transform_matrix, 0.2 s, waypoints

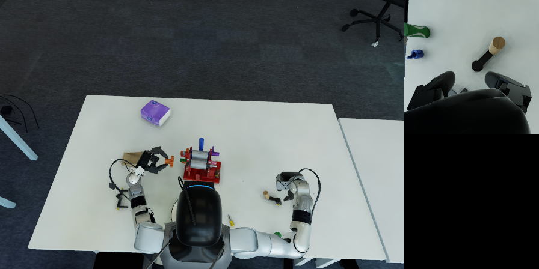R 226 -349 81, -36 9 -93, 92 23 -33, 43, tips -16 57 131, -17 109 128, -50 43 60. L 335 137 132, 2 -99 -14, 87 -5 49, 21, tips 6 68 123, 8 96 130, 45 40 55. Camera -152 3 1053, 56 -1 -83, 2 -100 3
right matrix: -0.186 0.916 -0.357 0.226 0.969 0.231 0.088 -0.349 0.162 -0.330 -0.930 0.081; gripper: 0.043; thumb: -0.016 0.057 0.131; index: -0.017 0.109 0.128; middle: -0.050 0.043 0.060
left matrix: 0.494 0.869 0.019 0.335 0.135 -0.055 -0.989 0.137 -0.859 0.491 -0.144 0.132; gripper: 0.021; thumb: 0.006 0.068 0.123; index: 0.008 0.096 0.130; middle: 0.045 0.040 0.055

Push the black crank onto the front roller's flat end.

right gripper: 0.049
left matrix: 0.549 0.835 -0.031 0.332 0.035 -0.060 -0.998 0.127 -0.835 0.547 -0.062 0.136; gripper: 0.000
